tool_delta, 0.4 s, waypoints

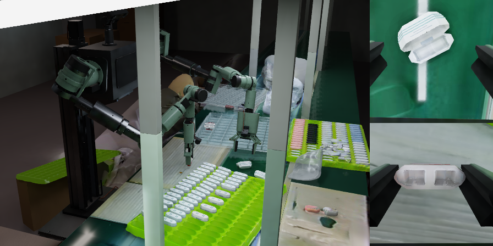R 22 813 1727, 1 100 0, -17 0 -99, 54. L 279 791 1755, -9 98 -20, -94 -1 35, 74. Camera 846, 0 34 94, 100 0 0

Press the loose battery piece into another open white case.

R509539461501500523496 L515493507512495443501
